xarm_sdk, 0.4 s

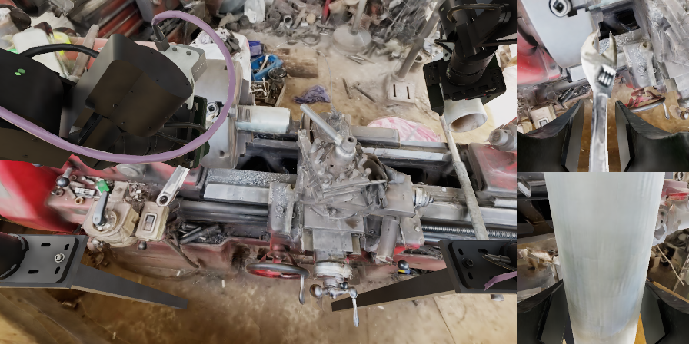R 344 -439 7, 36 -49 -79, -11 -87 49, 66. L 180 116 71, 71 -32 -63, -39 -92 2, 33. Camera -84 7 412, 52 0 -85, 1 -100 0
right.set_servo_cartesian([344.4, -439.4, 7.2, 148.4, -21.5, 5.4])
right.set_gripper_position(645)
left.set_servo_cartesian([180.4, 116.1, 70.6, 177.8, -50.8, -21.4])
left.set_gripper_position(318)

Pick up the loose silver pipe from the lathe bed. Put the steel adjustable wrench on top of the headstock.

right.set_servo_cartesian([336.5, -420.3, 48.6, 150.1, -19.5, 5.0])
right.set_gripper_position(244)
left.set_servo_cartesian([234.4, 169.4, 110.2, 181.2, -50.3, -21.8])
left.set_gripper_position(0)
